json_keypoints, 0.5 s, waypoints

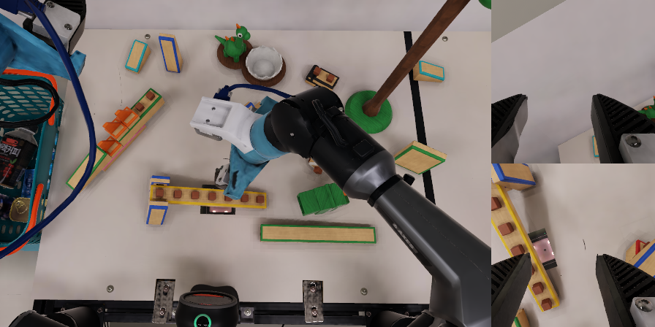R 295 8 121, 10 40 -91, 94 -34 -4, 57. L 404 203 405, 96 -12 -25, -22 -88 -43, 57. Camera 117 -22 690, 28 1 -96, 1 -100 0
{"right": {"points": [283.2, -39.4, 230.8, 259.5, 21.2, 123.0, 331.5, -4.6, 119.8]}, "left": {"points": [288.8, 217.5, 435.6, 395.4, 169.6, 388.8, 412.4, 236.8, 421.5]}}

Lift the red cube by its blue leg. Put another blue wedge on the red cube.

{"right": {"points": [336.2, -86.4, 179.5, 332.1, -35.2, 64.3, 386.3, -91.1, 63.8]}, "left": {"points": [371.7, 187.7, 340.6, 452.6, 141.3, 255.7, 469.5, 216.2, 266.3]}}
